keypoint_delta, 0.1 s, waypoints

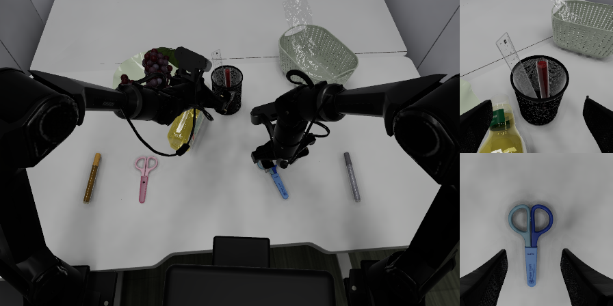R 120 646 385, -3 100 6, 93 0 36, 57. L -36 575 557, 45 51 73, 85 1 -53, 99. Camera 697, 1 84 54, 100 -1 0

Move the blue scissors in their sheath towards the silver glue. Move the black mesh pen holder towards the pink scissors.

R501492493502500485510500487 L503499501503499498495500502
